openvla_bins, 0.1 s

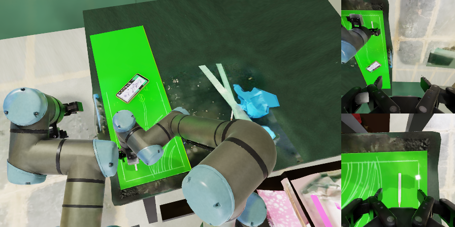R -151 183 1211, -1 52 85, -97 20 -13, 82. L -334 0 877, -16 5 99, -96 22 -16, 87. Camera 1180, 1 -52 -86

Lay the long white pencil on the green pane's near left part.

128 121 117 128 128 128 255 128 128 128 128 128 128 254
